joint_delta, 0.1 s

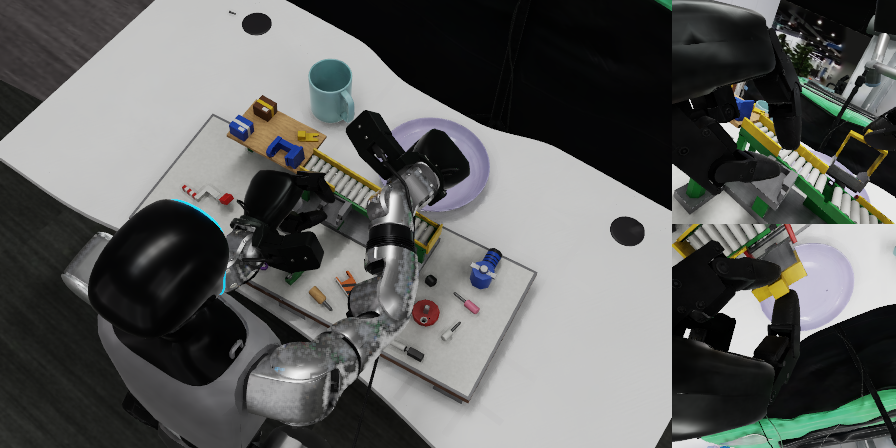R joints -65 -16 39 44 -13 40 6, 446 -36 184, 8 50 -86, 100 0 10, 12, tips -8 76 128, -6 97 127, -48 45 62. L joints -8 8 -36 -12 48 41 27, 330 38 157, 60 -38 -70, -78 -9 -62, 16, tips 6 -78 129, 8 -96 128, -40 -46 63. Camera -286 -384 1383, 42 27 -86, 55 -84 0

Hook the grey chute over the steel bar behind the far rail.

R501501500498500503499488t500500500i500500500 L500500500500500500500506t500499500i500500500
